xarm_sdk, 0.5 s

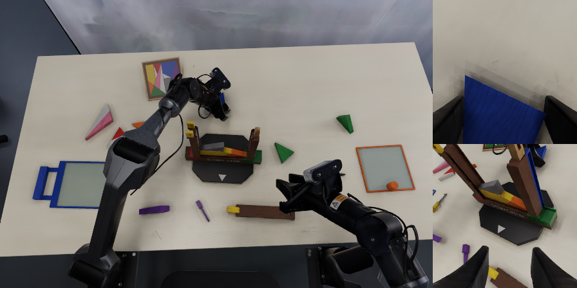R 180 -157 225, 56 53 -63, 40 -85 -36, 33. L 511 -15 19, 28 -47 -84, -86 -51 0, 64. Camera 7 6 907, 37 0 -93, -3 -100 -1
right.set_servo_cartesian([180.1, -156.9, 224.6, -150.5, -43.4, 3.9])
right.set_gripper_position(284)
left.set_servo_cartesian([511.2, -15.2, 18.6, -179.9, -33.0, -59.2])
left.set_gripper_position(541)

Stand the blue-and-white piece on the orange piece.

right.set_servo_cartesian([180.3, -156.9, 224.8, -150.4, -43.4, 3.8])
right.set_gripper_position(292)
left.set_servo_cartesian([510.2, -16.5, 54.4, -180.2, -32.9, -58.9])
left.set_gripper_position(193)
